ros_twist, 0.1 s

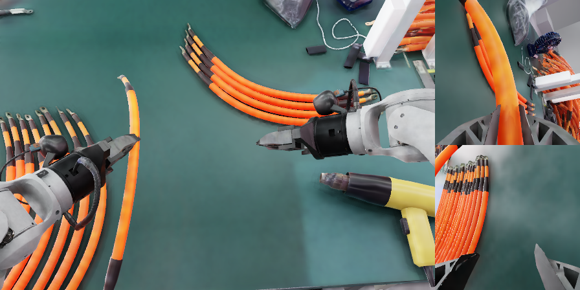R 467 -83 180, 23 81 -54, 29 -59 -75, 50. L 468 166 213, 71 -60 -37, 2 -51 86, 17. Camera 106 30 804, 50 -3 -86, -6 -100 0

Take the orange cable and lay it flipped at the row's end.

right_twist: {linear: {x: -0.006, y: -0.153, z: -0.067}, angular: {x: -0.73, y: -0.12, z: 0.62}}
right_gripper: {position: 0.062}
left_twist: {linear: {x: -0.064, y: 0.044, z: -0.059}, angular: {x: 0.84, y: 0.01, z: -0.17}}
left_gripper: {position: 0.000}
